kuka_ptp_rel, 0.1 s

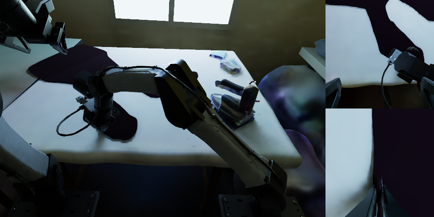R joints 61 149 131 -57 1 5, 279 216 18, 15 22 -96, 83 -56 0, 8. L joints 13 76 98 -84 7 12, 273 315 325, 48 -1 -87, -1 -100 0, 98. Camera -219 -2 542, 77 0 -64, 2 -100 2

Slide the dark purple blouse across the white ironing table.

R: PTP_REL {A1 0.02, A2 0.12, A3 0.23, A4 -0.09, A5 0.01, A6 0.03}
R: GRIP(0.0)
